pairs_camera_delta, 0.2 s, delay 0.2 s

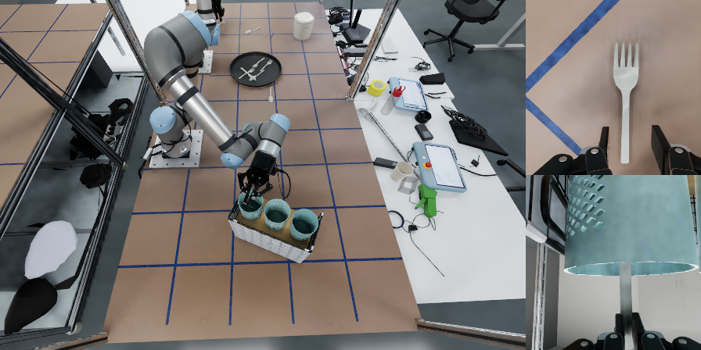R -54 91 758, -37 91 -17, 92 34 -19, 11. L -348 -1241 1787, 0 48 88, 76 57 -31, 40. Camera 1022, 0 -48 -88

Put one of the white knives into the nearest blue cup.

R: position x=+1 y=+0 z=+2 rotation rx=+0.1 ry=-0.2 rz=+0.0 grip=-11 | L: position x=+0 y=+0 z=+0 grip=-1
